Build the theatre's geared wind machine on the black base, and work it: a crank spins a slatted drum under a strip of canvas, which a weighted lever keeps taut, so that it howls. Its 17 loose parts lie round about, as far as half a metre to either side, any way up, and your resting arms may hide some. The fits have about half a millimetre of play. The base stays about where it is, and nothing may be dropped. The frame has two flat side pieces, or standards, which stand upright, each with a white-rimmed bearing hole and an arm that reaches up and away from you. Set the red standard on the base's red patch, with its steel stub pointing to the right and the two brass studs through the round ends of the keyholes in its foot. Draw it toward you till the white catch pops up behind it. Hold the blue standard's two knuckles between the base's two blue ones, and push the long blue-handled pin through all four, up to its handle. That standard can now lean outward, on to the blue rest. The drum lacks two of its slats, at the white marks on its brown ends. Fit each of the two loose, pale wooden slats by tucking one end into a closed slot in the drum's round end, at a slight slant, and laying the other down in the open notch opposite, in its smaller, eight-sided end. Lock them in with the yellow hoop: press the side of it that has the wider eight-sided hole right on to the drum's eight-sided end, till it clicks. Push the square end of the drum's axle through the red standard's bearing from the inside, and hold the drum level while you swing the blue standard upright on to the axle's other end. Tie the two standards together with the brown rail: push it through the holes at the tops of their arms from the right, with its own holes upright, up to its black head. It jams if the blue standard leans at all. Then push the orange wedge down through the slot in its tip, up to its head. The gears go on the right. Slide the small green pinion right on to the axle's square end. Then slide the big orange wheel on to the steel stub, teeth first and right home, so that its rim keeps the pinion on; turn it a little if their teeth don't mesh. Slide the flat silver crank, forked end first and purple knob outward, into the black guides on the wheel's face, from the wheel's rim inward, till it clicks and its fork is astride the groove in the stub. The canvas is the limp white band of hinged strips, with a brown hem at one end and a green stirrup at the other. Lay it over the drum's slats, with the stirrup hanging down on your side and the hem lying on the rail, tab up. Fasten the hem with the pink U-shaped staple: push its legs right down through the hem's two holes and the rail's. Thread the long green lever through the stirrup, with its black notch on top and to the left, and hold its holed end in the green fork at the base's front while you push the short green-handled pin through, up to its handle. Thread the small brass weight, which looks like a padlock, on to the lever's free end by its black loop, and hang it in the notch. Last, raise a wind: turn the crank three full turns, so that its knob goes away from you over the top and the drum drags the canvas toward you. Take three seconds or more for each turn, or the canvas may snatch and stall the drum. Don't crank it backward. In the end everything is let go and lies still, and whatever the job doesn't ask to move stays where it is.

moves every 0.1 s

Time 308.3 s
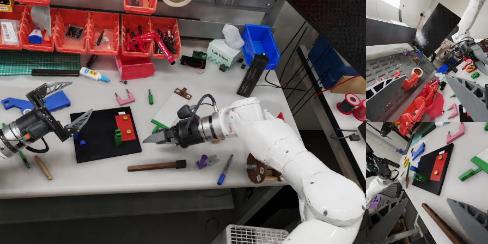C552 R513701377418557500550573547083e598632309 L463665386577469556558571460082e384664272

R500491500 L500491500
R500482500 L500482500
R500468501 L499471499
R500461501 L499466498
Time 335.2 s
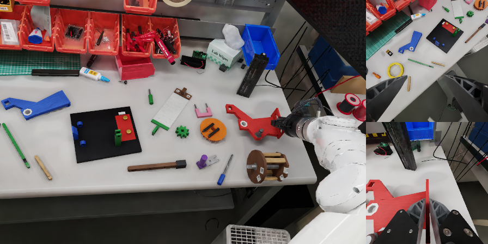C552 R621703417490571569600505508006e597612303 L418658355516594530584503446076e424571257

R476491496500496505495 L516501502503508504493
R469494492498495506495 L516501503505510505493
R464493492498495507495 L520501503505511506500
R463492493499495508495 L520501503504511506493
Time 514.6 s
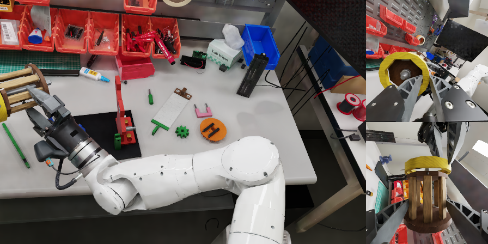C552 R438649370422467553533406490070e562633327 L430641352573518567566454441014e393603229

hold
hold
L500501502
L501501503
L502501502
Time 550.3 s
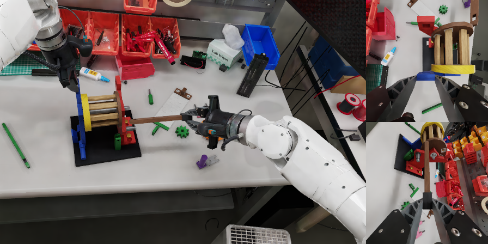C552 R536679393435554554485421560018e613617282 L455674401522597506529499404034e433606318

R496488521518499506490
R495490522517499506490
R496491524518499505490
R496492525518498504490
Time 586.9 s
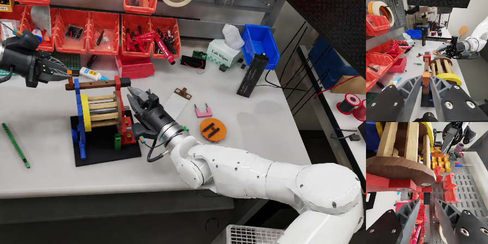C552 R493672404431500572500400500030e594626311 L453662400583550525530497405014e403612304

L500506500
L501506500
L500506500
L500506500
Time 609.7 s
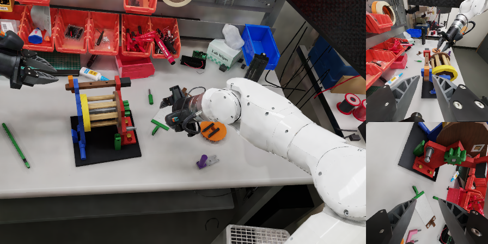C552 R522689398457581540449442564045e585597302 L445663397583550524530497405026e400615302

R522509503502502481500
R521508503503502481500
R521509503503501481500
R521509503502501481500
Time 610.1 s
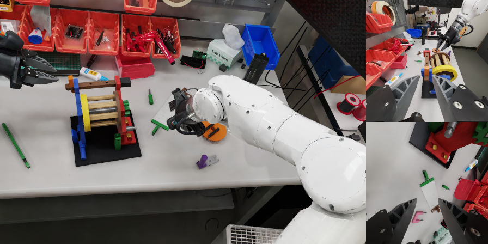C552 R532692400482588544438455564045e577592303 L445663397583550524530497405026e400615302

R522510502502502481500
R522509503502502481500e478496507
R522510502502502481495
R520511503502502482495
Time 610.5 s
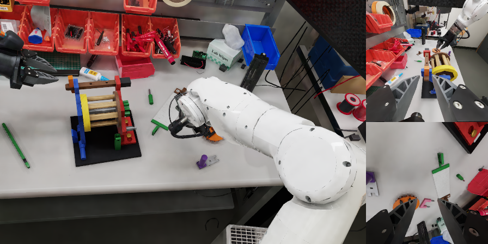C552 R542695402507588548431470566042e568590306 L445663397583550524530497405026e400615302

R521511503502501481500
R522511503501502481500
R523511503501502481500
R521511504502501482500
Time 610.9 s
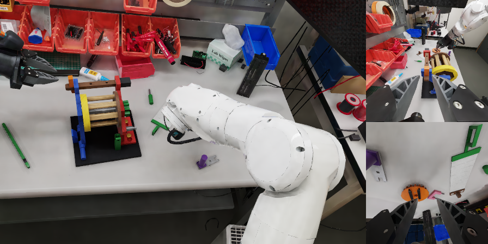C552 R552699403532581549428487568040e557592310 L445663397583550524530497405026e400615302

R514509502501501488500
R511507501500501492500
R512505502501501492500
R511506502501500492500
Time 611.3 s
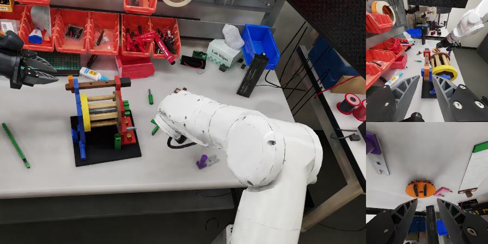C552 R557701404543576550428495569040e551594313 L445663397583550524530497405026e400615302

R508506501500500494500
R507504501500500496500
R506503501500500496500
R506503501500500496500
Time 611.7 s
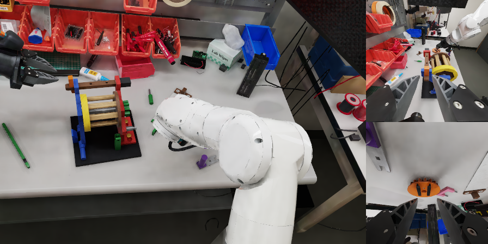C552 R560703404547573550428499569040e549596314 L445663397583550524530497405026e400615302

R506504502500500496500
R506503501
R503502500
hold
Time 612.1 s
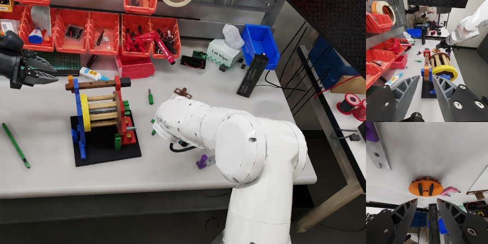C552 R562703405549571550428501569040e548597315 L445663397583550524530497405026e400615302

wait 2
R502504501501501500500
R505508502
R506511503501501500500
R507510504
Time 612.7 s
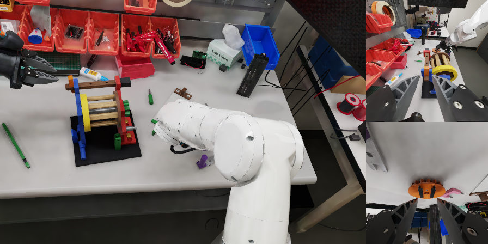C552 R564706406550570550429501570040e548599316 L445663397583550524530497405026e400615302

R505507503
R505505504
R504505505
R504506504
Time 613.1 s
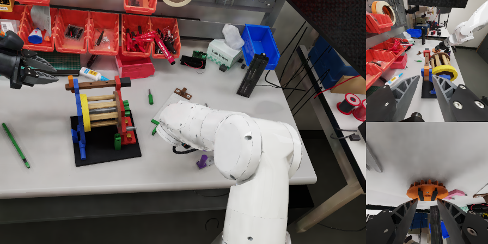C552 R565709407550570550429500570040e548601318 L445663397583550524530497405026e400615302

R503504503
R503504503
R503504504
R502504503
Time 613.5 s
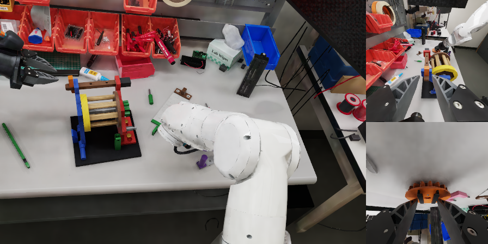C552 R567710408550570550429500570040e549602319 L445663397583550524530497405026e400615302

R501501502
hold
hold
R500499501500501500460
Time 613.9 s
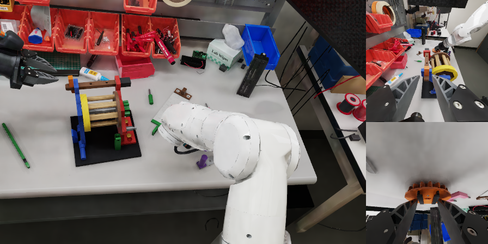C552 R567711408550570550429500571037e549603319 L445663397583550524530497405026e400615302

R500499501500501500460
R499500500500500500467
R499500500500500500467
R499500500500500500467
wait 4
R500495500
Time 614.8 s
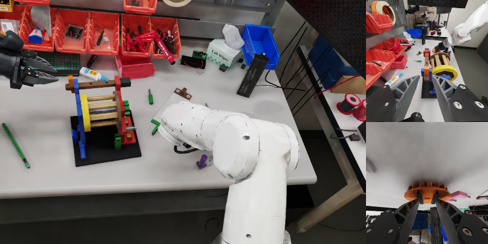C552 R567710408551570550429501571034e549603319 L445663397583550524530497405026e400615302

R499491500
R496486499500500502490
R492485497499500504490
R488484496498500508490
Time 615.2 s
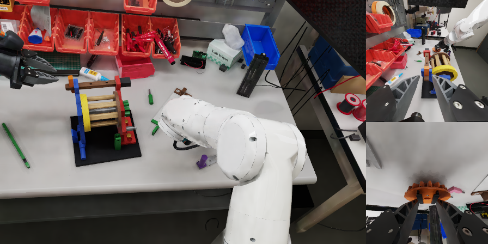C552 R564706408547573549429499571034e550599316 L445663397583550524530497405026e400615302

R485485495498499511490
R483487494498499514490
R480491493497499517490
R479493494496500519490
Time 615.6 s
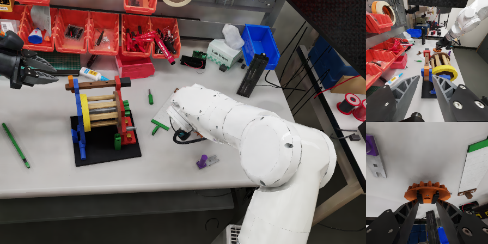C552 R556702405530584546429488570034e559594312 L445663397583550524530497405026e400615302

R480494494496500519490
R481494495497499519490
R481494495497499519490
R481495494496500519490
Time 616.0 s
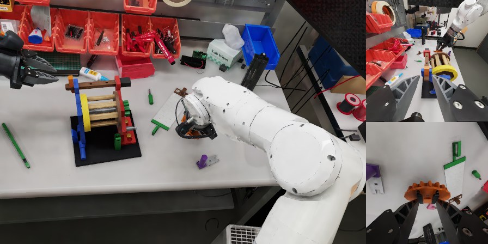C552 R547701402506591540433474570034e569594308 L445663397583550524530497405026e400615302

R480495494496500519490
R480494495497499519490
R481495495496499519490
R481495495496500519490
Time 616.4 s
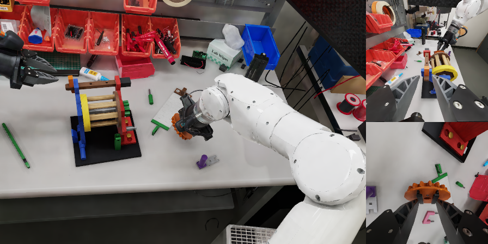C552 R538699399481592534441461570034e579597306 L445663397583550524530497405026e400615302

R481496495496500519490
R480497494496499519490
R481497495496500518490
R481497494496500519490
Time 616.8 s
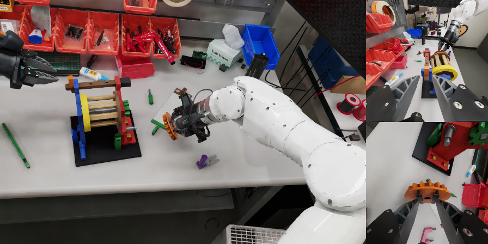C552 R529697396457585528451451572034e586602306 L445663397583550524530497405026e400615302

R480497494496499519490
R481497494495500519490
R480497494495500519490
R479497494496500517490
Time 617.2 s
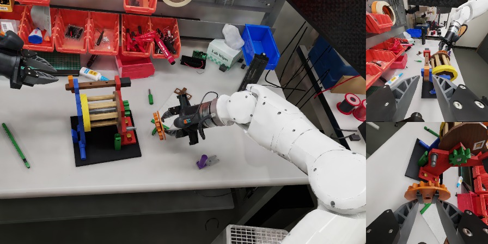C552 R520696393435573522464445575034e591609307 L445663397583550524530497405026e400615302

R480498493496500515490
R486498495497500510490
R489500497498500507490
R488498497499500506490
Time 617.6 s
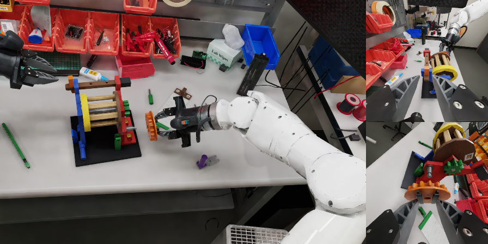C552 R514695391426564520471443577034e592613308 L445663397583550524530497405026e400615302

R489499496499500506490
R490498496499500505490
R495500498
R495499498
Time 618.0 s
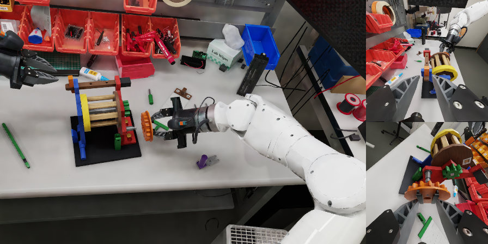C552 R511695390423561519474442577034e593614308 L445663397583550524530497405026e400615302

R493499498500500502490
R491499497
R491499497499499502490
R494499497
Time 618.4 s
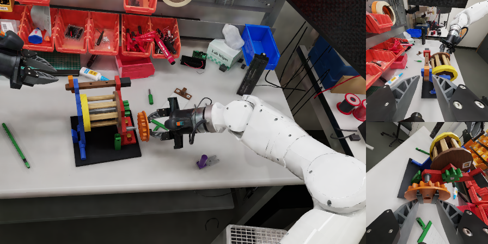C552 R508694389421559518475442578034e592614308 L445663397583550524530497405026e400615302

R498500499
hold
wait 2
R497499498501501502490
R495499497502501502490
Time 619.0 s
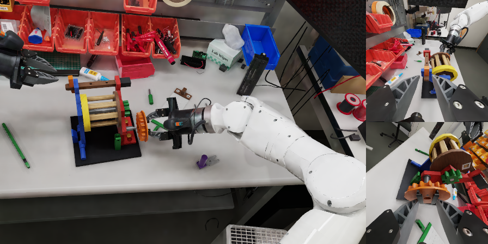C552 R507694389421558519476441577034e592615308 L445663397583550524530497405026e400615302

R497500497
hold
hold
hold
R499500500
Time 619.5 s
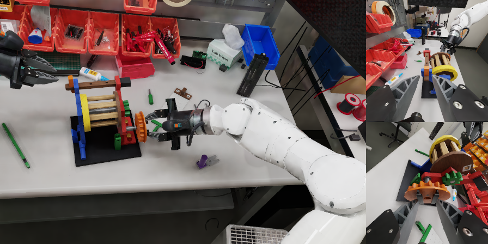C552 R507694389420557519476441577034e593615308 L445663397583550524530497405026e400615302

R498500499
R497500499
R497500499
R497500499
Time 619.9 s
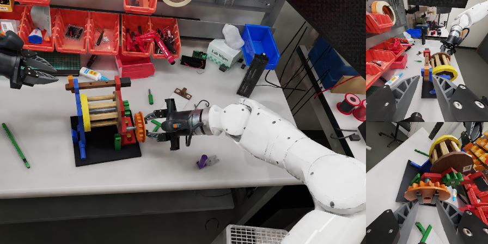C552 R506694388420557520476441577034e593614308 L445663397583550524530497405026e400615302

R497500499
R497500499
R496500499
R496499499
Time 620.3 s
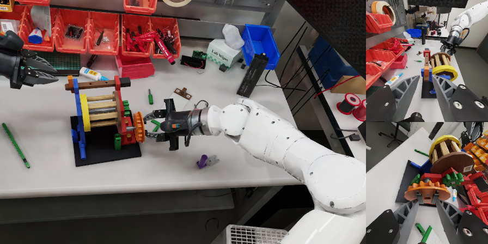C552 R505694388420557520477441577034e593614308 L445663397583550524530497405026e400615302

R496500498
R495500498
R500500500
hold
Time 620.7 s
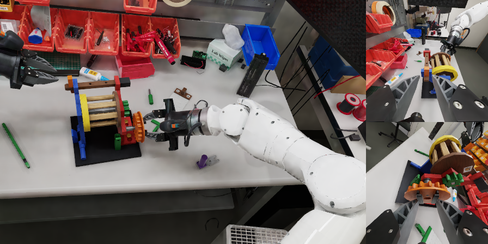C552 R505694388420557520476440577034e593614308 L445663397583550524530497405026e400615302

hold
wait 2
R500500500
R502500501
R504500502
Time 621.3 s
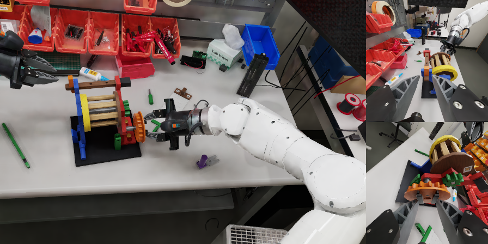C552 R506694389420557520476440577034e593614308 L445663397583550524530497405026e400615302

R506500502
R506500502
R505501502
R503501501
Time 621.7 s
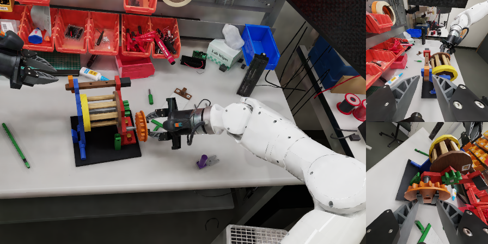C552 R507694389420557520476440577034e593615308 L445663397583550524530497405026e400615302

R502501500
R502501500
R502501500
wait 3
R500500499500501499490
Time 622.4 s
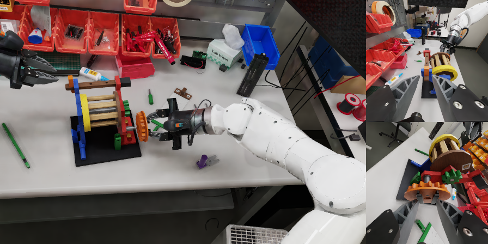C552 R508694389421557520476441577034e593615308 L445663397583550524530497405026e400615302

R499500499500502498490
R497498499
R498498500
hold
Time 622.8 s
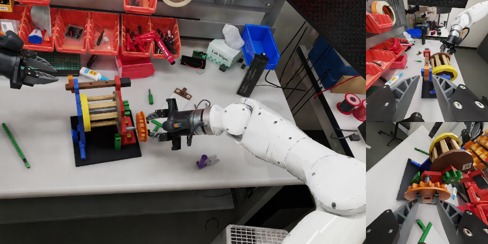C552 R507694389422558521477441577034e593614307 L445663397583550524530497405026e400615302

hold
R498500500
R496500499
R495500498
R496500499
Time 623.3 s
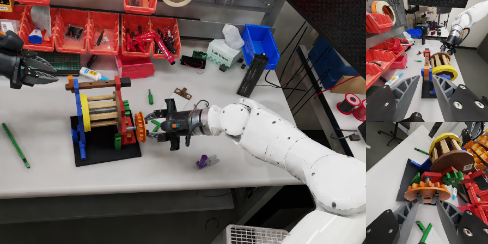C552 R506694389422559521477441577034e593614308 L445663397583550524530497405026e400615302

R497500499
R497500500
R497499499
R497499499
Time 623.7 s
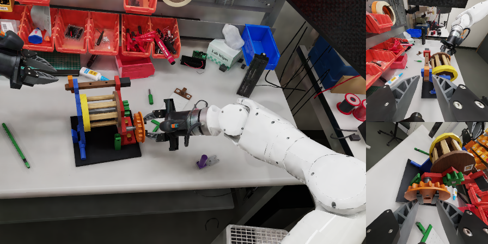C552 R506694388422559521477441577034e593613308 L445663397583550524530497405026e400615302

R496500499
R496500499
R500500500
hold
hold
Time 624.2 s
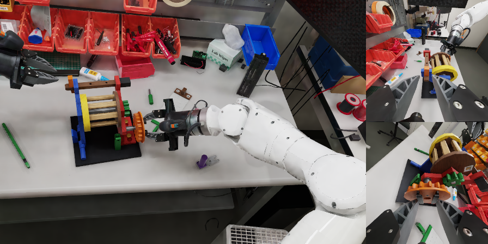C552 R506694388422559521477441577034e593613308 L445663397583550524530497405026e400615302

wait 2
R501501501
R502500501
R504500501
R506500502
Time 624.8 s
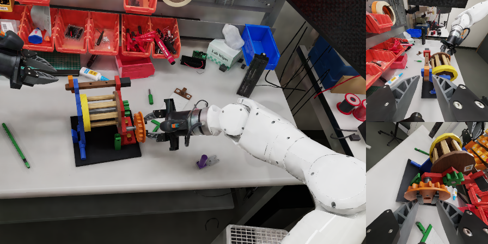C552 R506694389422559521476441577034e593614308 L445663397583550524530497405026e400615302

R506500503
R505501502
R503501500
R503501500
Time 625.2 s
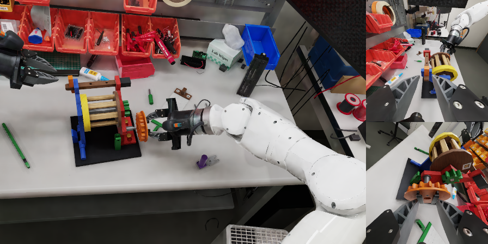C552 R508694389422558521476441577034e593614308 L445663397583550524530497405026e400615302

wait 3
R499500500
R497500499
R495500498500500499490
R494499498
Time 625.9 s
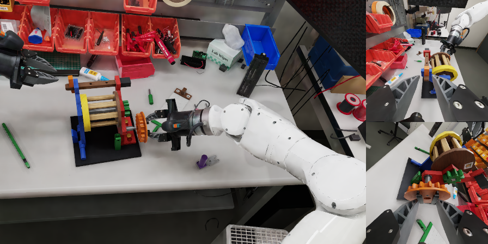C552 R507695389422559521476441577034e593614307 L445663397583550524530497405026e400615302

R495498499
R496498499
R495498499
R495498499
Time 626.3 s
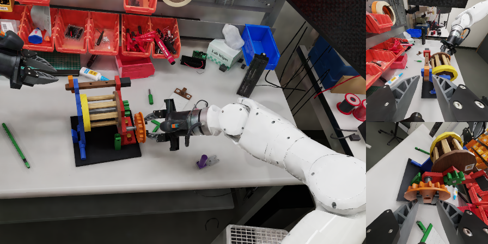C552 R506695388422559521476441577034e593613308 L445663397583550524530497405026e400615302

R495499499
R495499499
R494499498
R493499497
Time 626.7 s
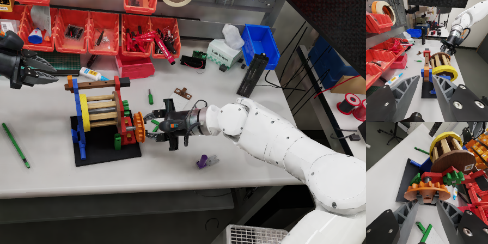C552 R506694389423560521476441577034e592613308 L445663397583550524530497405026e400615302

R491498495
R500500500500500500490
R500500500
hold
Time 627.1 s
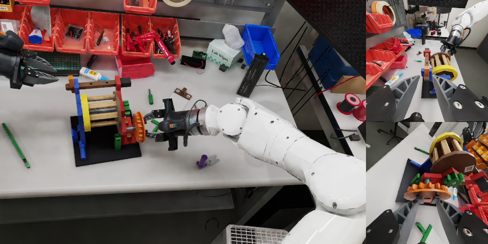C552 R505694388423560522476441577034e592613307 L445663397583550524530497405026e400615302

hold
hold
R500500500500501499490
R502499500501502499490
R503499499501502498490
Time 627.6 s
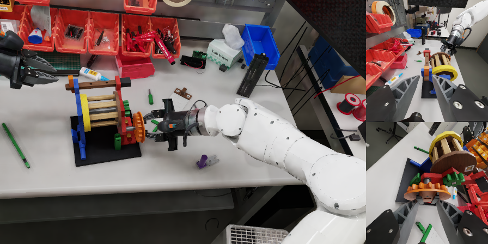C552 R506694388424560523477441577034e593612307 L445663397583550524530497405026e400615302

R504498499501502498490
R502497500
R501498501
hold
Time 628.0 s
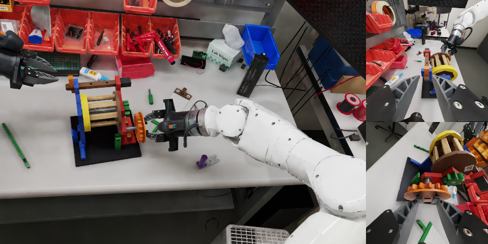C552 R506694388425561524477441577034e593611306 L445663397583550524530497405026e400615302

hold
R500500500
R499500500
R498500500
R498500500
R497500499
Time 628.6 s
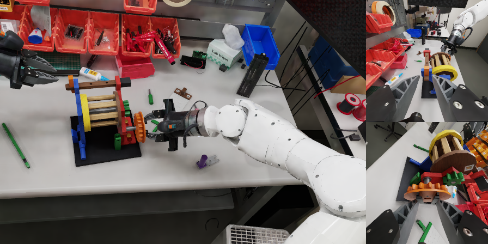C552 R506694388425561525477441577034e593611306 L445663397583550524530497405026e400615302

R497500498
R496499498
R496499499
R494499498
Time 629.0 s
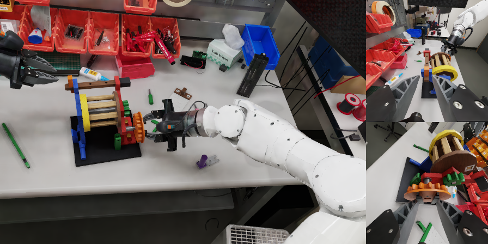C552 R505694388425561525477441577034e593611306 L445663397583550524530497405026e400615302

R493500498
R493499498
R494499498
R494500498
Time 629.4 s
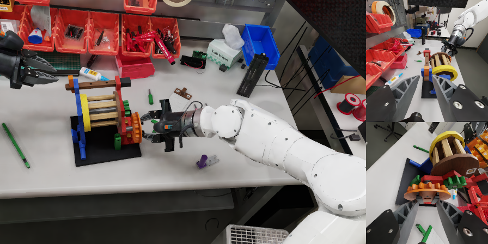C552 R503694387425561525477441577034e592611306 L445663397583550524530497405026e400615302

R495500498
R495500498
R495500498
R495500498
